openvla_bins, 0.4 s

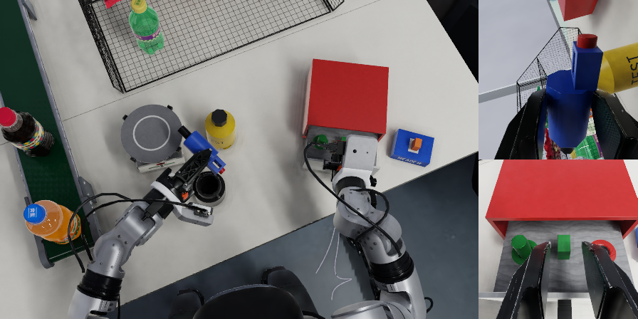R 199 -23 896, 10 -66 74, 99 11 -3, 24. L -61 -6 845, 64 -69 35, -27 22 94, 32. Camera 941, 0 -29 -96

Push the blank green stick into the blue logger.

128 128 128 128 128 128 80 128 128 128 128 128 128 0
